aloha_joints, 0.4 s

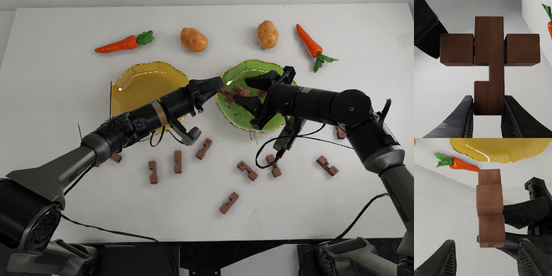R joints 13 77 -60 58 43 103, 326 -86 283, 49 70 -51, -83 55 -5, 42. L joints -27 97 -52 49 -47 69, 358 -26 255, 49 -87 -7, 19 18 -96, 17. Camera 0 0 850, 37 -1 -93, -2 -100 0
[-0.472, 1.693, -0.905, 0.850, -0.827, 1.207, 0.17, 0.227, 1.340, -1.044, 1.009, 0.748, 1.804, 0.42]

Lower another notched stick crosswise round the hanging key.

[-0.462, 1.697, -0.906, 0.876, -0.829, 1.222, 0.02, 0.054, 1.280, -1.056, 0.889, 0.959, 1.539, 0.74]
